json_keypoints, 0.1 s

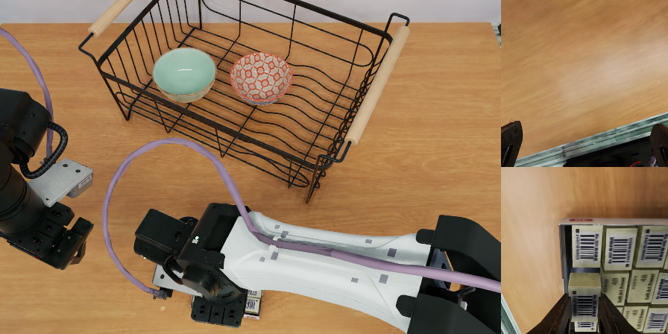R 158 29 44, 3 2 -100, 99 -15 2, 19. L 213 266 135, -2 1 -100, -42 -91 0, 92. Camera 0 -9 721, 49 0 -87, 0 -100 0
{"right": {"points": [155.3, 26.8, 163.7, 139.1, 32.2, 43.3, 177.8, 26.4, 44.2]}, "left": {"points": [215.3, 265.3, 255.3, 189.3, 215.4, 135.4, 236.3, 317.2, 135.2]}}

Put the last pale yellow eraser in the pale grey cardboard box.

{"right": {"points": [154.8, 26.1, 161.2, 142.1, 31.0, 40.9, 173.8, 26.2, 41.7]}, "left": {"points": [215.2, 265.4, 255.4, 189.3, 215.3, 135.5, 236.3, 317.2, 135.4]}}
